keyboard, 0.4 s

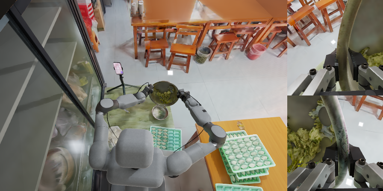R 366 1220 829, -13 63 77, 97 -9 24, 14. L 107 1207 896, 41 50 76, 79 23 -57, 14. Camera 1495, 1 84 54, 100 -1 0

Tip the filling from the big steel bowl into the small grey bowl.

R> a5 r6 s20 i7 l2 x14 L> a5 r7 s23 i7 l1 x14
